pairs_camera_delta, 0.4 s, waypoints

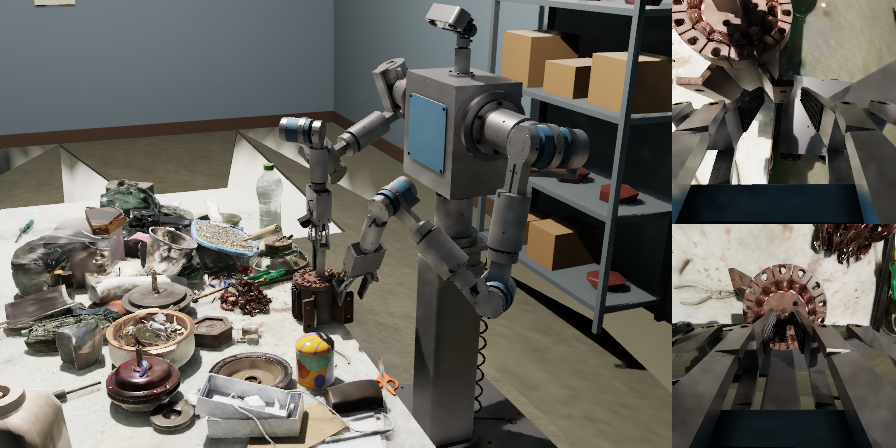R -45 113 1939, -1 94 34, -34 -33 88, 24. L 37 183 1903, -17 61 77, 91 -21 36, 49. Camera 909, 0 -94 -34

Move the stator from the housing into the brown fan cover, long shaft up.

R: position x=-2 y=+3 z=+1 rotation rx=+0.1 ry=+0.3 rz=+0.3 grip=-24 | L: position x=-1 y=+2 z=+5 rotation rx=+0.3 ry=-0.2 rz=+0.6 grip=-49
